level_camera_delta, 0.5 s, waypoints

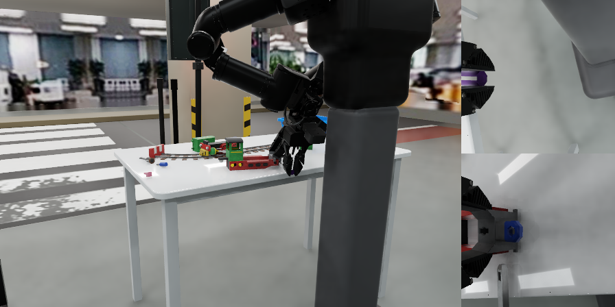R 170 295 1244, -51 86 -9, 19 1 -98, 48. L 206 320 1089, -6 97 25, -97 0 -23, 18. Camera 344, 0 23 97, 100 0 0

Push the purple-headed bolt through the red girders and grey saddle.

R500492499500500500455 L500500500500500500482
